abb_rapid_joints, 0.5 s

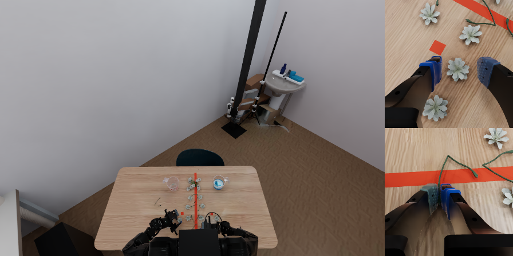R joints 21 36 -71 59 2 28 33, 160 -23 11, 5 81 -59, 100 -7 -2, 5. L joints -12 -46 51 73 -21 -25 -8, 229 117 45, 39 -63 -67, -85 -52 0, 42. Camera -94 13 1249, 69 0 -72, -1 -100 -2
T_ROB_R: MoveAbsJ [21.5,35.8,-71.4,59.0,2.2,27.5,32.5], vmax, fine, tool0;
T_ROB_R: g_MoveTo 5.3;
T_ROB_L: MoveAbsJ [-11.9,-45.5,51.3,73.2,-21.4,-25.5,-7.7], vmax, fine, tool0;
T_ROB_L: g_MoveTo 42.3;

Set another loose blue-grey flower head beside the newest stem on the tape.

T_ROB_R: MoveAbsJ [21.1,39.0,-70.4,64.7,4.4,27.8,28.7], vmax, fine, tool0;
T_ROB_R: g_MoveTo 12.8;
T_ROB_L: MoveAbsJ [-12.8,-43.2,52.2,69.3,-19.7,-25.6,-10.1], vmax, fine, tool0;
T_ROB_L: g_MoveTo 42.9;
